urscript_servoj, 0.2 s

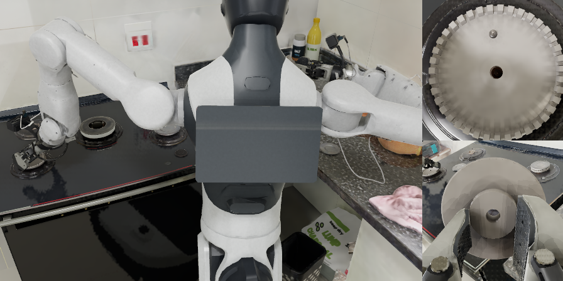R joints -160 -22 167 -132 11 -44 10, 312 -199 314, 42 91 7, 90 -40 -19, 28. L joints 113 37 -50 -106 -84 10 28, 272 700 19, 34 63 -70, 87 -50 -3, 117. Camera -937 144 856, 83 -4 -55, -5 -100 0
servoj([-2.7972, -0.3842, 2.9169, -2.3081, 0.1963, -0.7698, 0.1796]) # right
rq_move(195) # right
servoj([1.9751, 0.6396, -0.8739, -1.8516, -1.4693, 0.1798, 0.4826]) # left
rq_move(6) # left

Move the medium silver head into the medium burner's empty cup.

rq_move(255) # right
servoj([1.9941, 0.6212, -0.8921, -1.8393, -1.4613, 0.1850, 0.4902]) # left
rq_move(4) # left
